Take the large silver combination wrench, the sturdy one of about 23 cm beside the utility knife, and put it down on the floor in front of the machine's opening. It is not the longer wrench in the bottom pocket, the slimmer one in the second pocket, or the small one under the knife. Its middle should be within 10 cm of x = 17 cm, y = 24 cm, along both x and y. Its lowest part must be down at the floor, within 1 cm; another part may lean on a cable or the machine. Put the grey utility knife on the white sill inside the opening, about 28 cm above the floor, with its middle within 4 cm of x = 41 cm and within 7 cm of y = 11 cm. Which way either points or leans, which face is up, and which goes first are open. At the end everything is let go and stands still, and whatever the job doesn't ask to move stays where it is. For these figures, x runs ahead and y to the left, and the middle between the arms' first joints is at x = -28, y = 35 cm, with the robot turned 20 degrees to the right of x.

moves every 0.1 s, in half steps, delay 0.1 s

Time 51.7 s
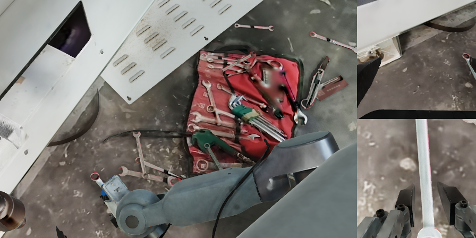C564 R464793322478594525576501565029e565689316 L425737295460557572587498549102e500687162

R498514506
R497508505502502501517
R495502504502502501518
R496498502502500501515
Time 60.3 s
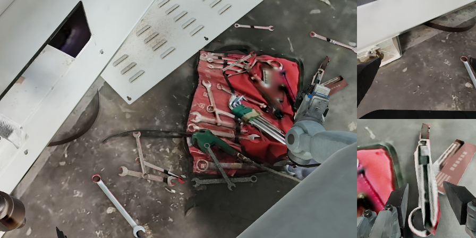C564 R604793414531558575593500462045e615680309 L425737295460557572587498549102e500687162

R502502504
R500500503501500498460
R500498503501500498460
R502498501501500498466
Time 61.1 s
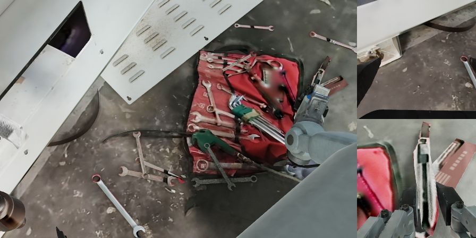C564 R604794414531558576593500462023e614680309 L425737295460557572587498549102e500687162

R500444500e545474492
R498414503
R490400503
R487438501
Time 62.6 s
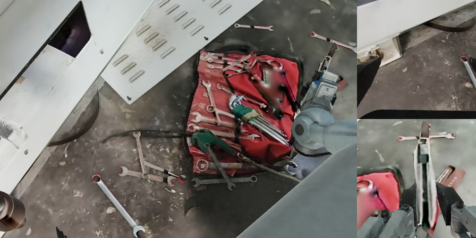C564 R603775414530557577593500464023e628670309 L425737295460557572587498549102e500687162

R433456487503470500490
R420448485504462498490
R415448479504460498490
R412452475503462500490
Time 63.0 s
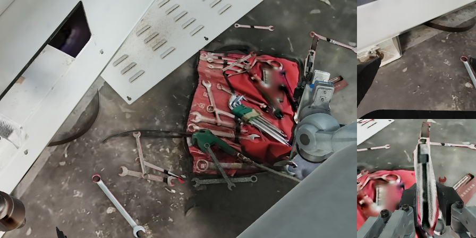C564 R589766411512555583599498487023e633663310 L425737295460557572587498549102e500687162

R420456478503466500490
R429460479503470500490
R445470481503476500490
R444470483503474500490
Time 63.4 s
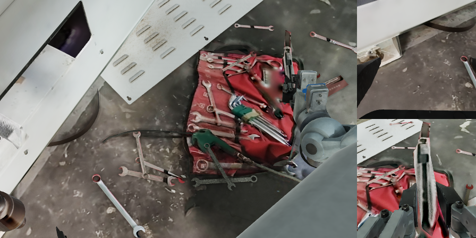C564 R575758407494553585600498508023e637655313 L425737295460557572587498549102e500687162

R439468479501472498490
R445468484501476498490
R442468481503476500490e510480502
R440468477503472500490e510480502
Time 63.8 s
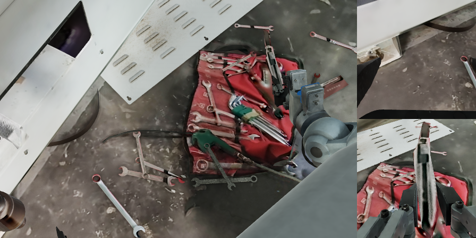C564 R565753404482552583597496524023e639650315 L425737295460557572587498549102e500687162

R448472480503476500490
R448468483503476500490
R437468478503472500490
R443472480503476500490
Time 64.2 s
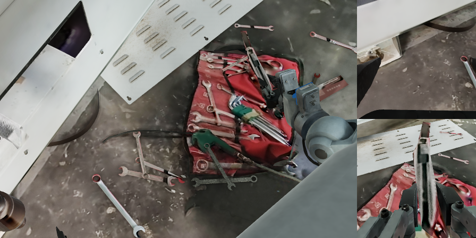C564 R553746399465551579590495543023e641646316 L425737295460557572587498549102e500687162

R444474478503476500490
R437468478503472500490
R445470481503476500490
R445468481503476500490
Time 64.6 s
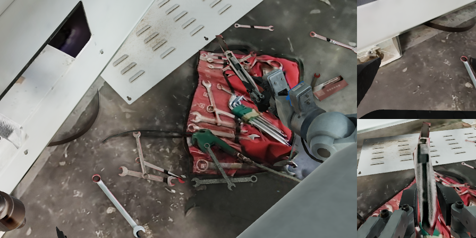C564 R543742395454550573582493557023e641642318 L425737295460557572587498549102e500687162

R438468476504472498490
R442468481504476501490
R443470480503476500490
R438470476504474498490
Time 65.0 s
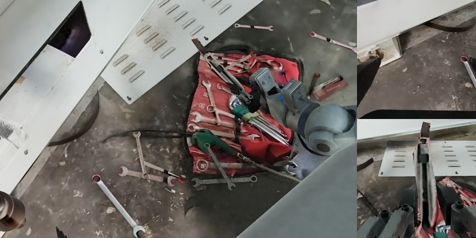C564 R531736389441550563569491572023e640639321 L425737295460557572587498549102e500687162

R444468483504476501490
R444470483502476501490
R439470482504472498490
R444468485504476501490
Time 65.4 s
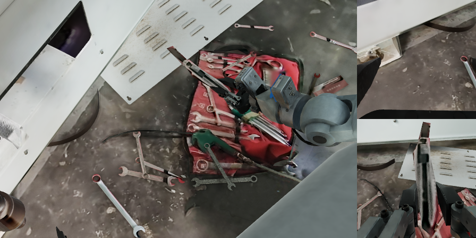C564 R519731385430549552554489583023e639638323 L425737295460557572587498549102e500687162

R443472487503478500490
R437474485504474498490
R442472489504476501490
R444476493503476500490
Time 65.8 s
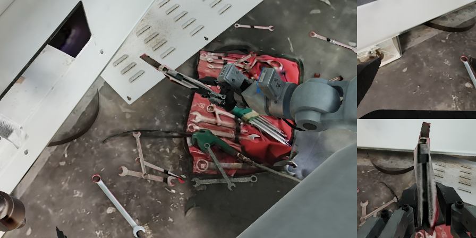C564 R508726381423549542541487590023e638640324 L425737295460557572587498549102e500687162

R440478492503474500490
R445476498504478501490
R445480498503478500490e475536507
R436482497503474500490e468542511
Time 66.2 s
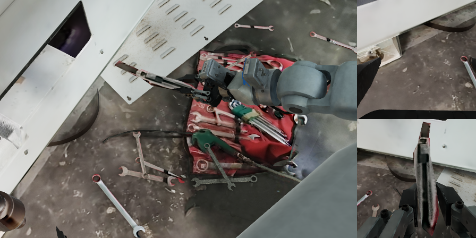C564 R497723378418549528524486596023e634644326 L425737295460557572587498549102e500687162

R442478503504480501490
R444480507506480499490
R435484498503474500490
R442482503503478500490
